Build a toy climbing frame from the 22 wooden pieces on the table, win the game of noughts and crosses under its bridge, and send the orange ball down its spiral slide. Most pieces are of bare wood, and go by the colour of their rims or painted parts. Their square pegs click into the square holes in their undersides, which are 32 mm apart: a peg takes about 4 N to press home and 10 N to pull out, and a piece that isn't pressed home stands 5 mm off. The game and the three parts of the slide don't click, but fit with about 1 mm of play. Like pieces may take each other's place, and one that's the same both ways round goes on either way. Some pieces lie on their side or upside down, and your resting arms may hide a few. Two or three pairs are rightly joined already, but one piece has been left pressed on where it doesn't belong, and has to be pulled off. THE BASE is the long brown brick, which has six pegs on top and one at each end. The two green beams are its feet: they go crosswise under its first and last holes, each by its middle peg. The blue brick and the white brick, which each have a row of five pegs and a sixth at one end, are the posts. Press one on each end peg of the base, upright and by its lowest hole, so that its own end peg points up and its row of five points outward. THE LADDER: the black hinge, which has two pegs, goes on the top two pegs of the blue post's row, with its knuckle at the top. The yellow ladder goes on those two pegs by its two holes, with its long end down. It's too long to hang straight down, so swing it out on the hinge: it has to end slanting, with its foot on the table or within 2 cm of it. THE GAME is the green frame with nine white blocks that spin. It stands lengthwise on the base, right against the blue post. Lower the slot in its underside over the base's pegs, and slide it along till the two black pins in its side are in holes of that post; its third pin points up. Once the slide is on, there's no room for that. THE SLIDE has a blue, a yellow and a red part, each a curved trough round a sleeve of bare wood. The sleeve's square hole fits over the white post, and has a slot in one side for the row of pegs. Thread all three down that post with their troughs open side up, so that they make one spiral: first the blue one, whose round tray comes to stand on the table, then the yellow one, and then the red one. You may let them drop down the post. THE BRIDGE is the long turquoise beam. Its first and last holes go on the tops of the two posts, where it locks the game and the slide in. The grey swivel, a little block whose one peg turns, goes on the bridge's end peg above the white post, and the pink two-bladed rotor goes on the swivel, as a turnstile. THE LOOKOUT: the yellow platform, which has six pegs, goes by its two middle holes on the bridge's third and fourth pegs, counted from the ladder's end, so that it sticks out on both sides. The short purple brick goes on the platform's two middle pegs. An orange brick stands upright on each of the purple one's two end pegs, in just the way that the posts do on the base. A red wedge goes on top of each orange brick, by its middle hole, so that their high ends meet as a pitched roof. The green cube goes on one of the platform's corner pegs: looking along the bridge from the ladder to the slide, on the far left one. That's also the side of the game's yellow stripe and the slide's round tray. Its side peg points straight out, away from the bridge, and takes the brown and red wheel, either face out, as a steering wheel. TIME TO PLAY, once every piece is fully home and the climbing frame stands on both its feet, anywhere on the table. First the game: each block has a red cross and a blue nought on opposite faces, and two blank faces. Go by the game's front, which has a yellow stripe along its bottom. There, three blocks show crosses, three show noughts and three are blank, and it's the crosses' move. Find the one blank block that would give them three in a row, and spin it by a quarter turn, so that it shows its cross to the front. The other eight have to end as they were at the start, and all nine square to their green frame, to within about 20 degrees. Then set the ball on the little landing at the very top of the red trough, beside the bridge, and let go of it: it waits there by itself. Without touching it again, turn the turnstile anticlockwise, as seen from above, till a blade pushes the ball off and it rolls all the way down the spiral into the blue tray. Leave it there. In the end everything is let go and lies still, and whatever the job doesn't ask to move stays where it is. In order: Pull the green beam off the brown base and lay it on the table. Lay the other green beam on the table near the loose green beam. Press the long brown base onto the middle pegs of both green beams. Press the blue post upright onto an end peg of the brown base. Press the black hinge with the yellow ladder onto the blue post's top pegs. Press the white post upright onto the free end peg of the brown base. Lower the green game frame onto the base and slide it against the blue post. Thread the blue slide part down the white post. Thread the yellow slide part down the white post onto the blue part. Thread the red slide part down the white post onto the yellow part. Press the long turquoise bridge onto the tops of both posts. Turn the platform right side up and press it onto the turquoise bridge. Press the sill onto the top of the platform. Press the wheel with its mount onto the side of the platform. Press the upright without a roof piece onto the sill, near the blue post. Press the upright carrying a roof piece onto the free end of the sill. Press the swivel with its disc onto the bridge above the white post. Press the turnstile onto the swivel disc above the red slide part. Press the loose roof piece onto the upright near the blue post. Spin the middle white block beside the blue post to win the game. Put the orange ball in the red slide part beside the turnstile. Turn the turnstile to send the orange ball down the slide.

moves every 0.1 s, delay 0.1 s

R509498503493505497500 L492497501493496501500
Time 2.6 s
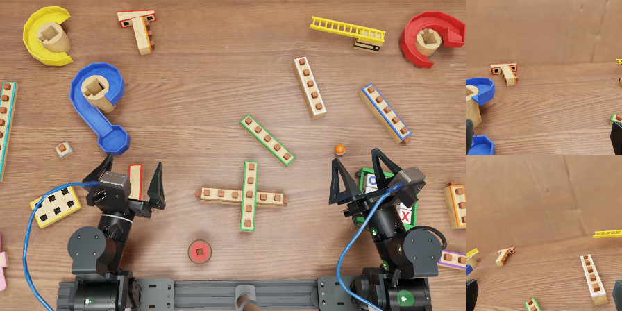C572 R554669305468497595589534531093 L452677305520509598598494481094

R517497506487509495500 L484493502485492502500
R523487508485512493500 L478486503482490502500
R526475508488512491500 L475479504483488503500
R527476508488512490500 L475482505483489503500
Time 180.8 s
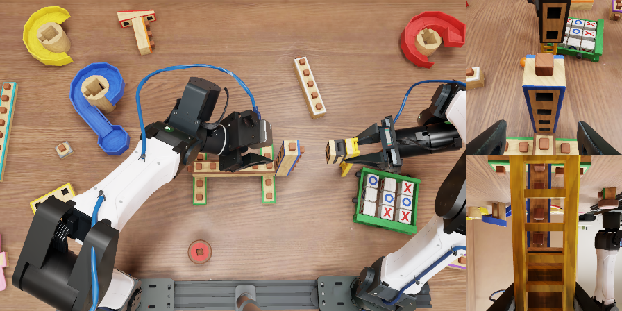C572 R554687311407537495505500400031 L517685312586550502503499400049

R487495504500503504490
R488496504501503503490
R489495503501503502490
R489494503501503502490
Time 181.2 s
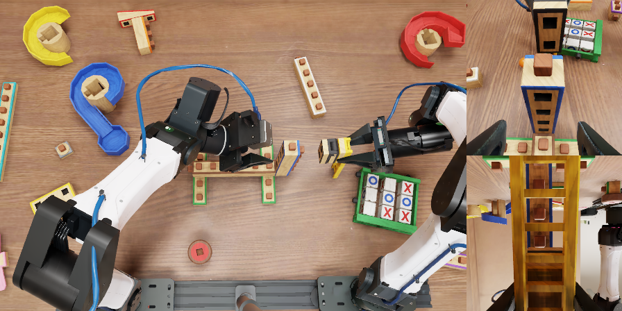C572 R550688312406535495505498400031 L517685312587550501502498400049

R491492502501503502490
R493490502502503502490
R496489503503502501490
R497489503504502501490
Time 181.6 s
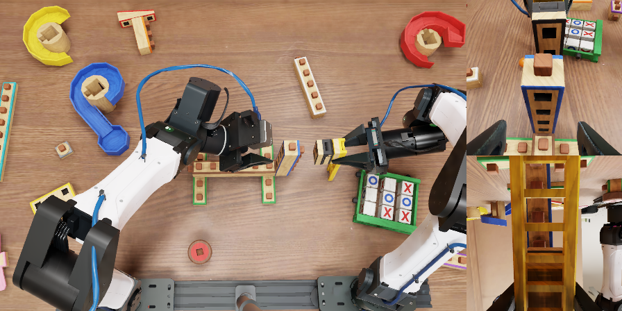C572 R548689311406534495504495400031 L517685312587550501502498400049

R498489503505502501490
R498489503505502501490
R498491502504502501490
R498495502
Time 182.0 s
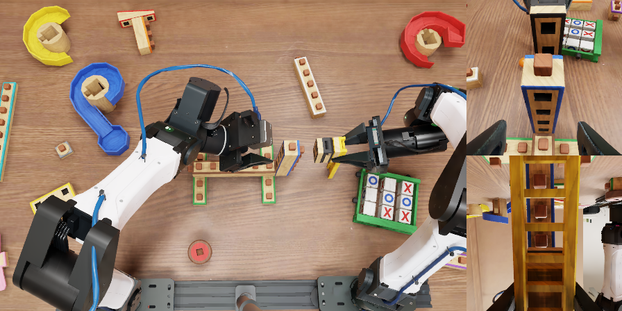C572 R548687312406534496503498400031 L517685312587550501502498400049

R499498501
hold
hold
hold
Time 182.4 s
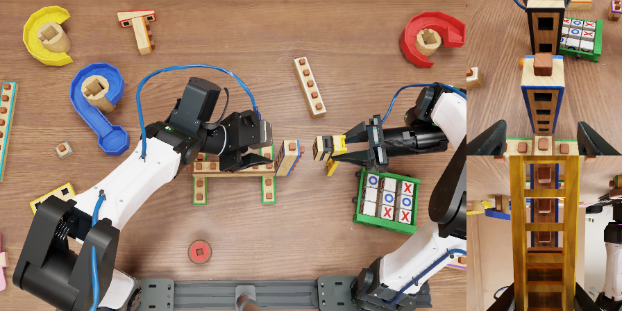C572 R548687312406533498502499400031 L517685312587550501502498400049

L509504501
L516508501
L515510499
L513511499497499501500
L512510500497498501500
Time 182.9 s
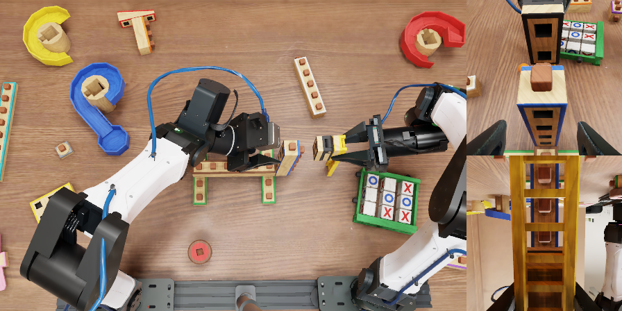C572 R548687312406533498502499400031 L522687313587549501500501400049

L511510500497498501500
L507507499497498502500
L506506500497497502500
L506506501498497501500
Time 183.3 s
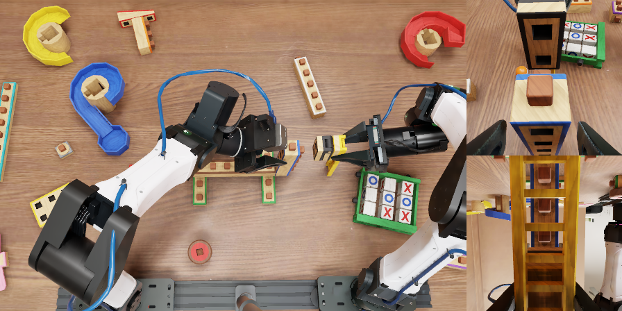C572 R548687312406533498502499400031 L525689312587549500500500400049

L508506501498498501500
L507508500497498502500
L508508500498498502500
L506504501
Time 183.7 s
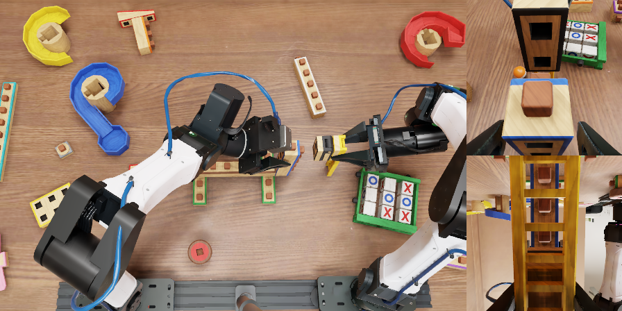C572 R548687312406533498502499400031 L527691312587549500500499400049

L503502502
L501501502
L501500502
L501500502
